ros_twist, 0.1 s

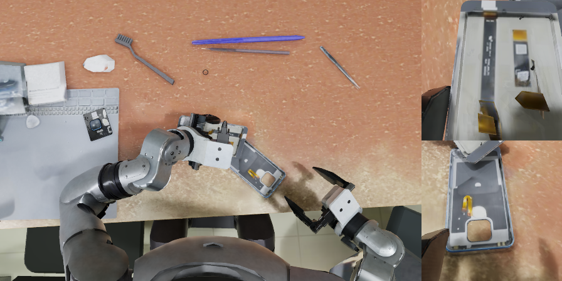R 142 -189 90, 59 61 -53, 71 -70 -1, 81. L 238 -2 74, 21 -49 -84, -91 22 -35, 74. Camera 139 -4 703, 15 1 -99, 2 -100 -1

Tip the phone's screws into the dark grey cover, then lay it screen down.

right_twist: {linear: {x: 0.000, y: 0.000, z: 0.000}, angular: {x: 0.00, y: 0.00, z: 0.00}}
right_gripper: {position: 0.081}
left_twist: {linear: {x: 0.000, y: 0.000, z: 0.000}, angular: {x: 0.05, y: 0.01, z: -0.01}}
left_gripper: {position: 0.060}
